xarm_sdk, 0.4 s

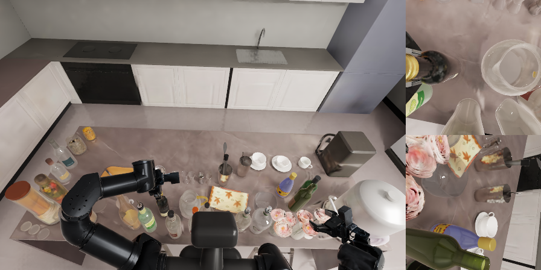R 251 -532 259, 71 41 -57, 49 -87 -3, 107. L 340 260 248, 1 -7 -100, -99 -17 0, 30. Camera -115 47 1241, 67 -1 -74, 2 -100 3
right.set_servo_cartesian([250.5, -532.5, 259.0, -177.5, -54.9, 27.0])
right.set_gripper_position(850)
left.set_servo_cartesian([340.4, 259.9, 248.4, 180.0, -4.1, -80.1])
left.set_gripper_position(238)

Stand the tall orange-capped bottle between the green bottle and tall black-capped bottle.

left.set_servo_cartesian([340.7, 259.0, 248.1, 180.2, -4.2, -80.1])
left.set_gripper_position(412)
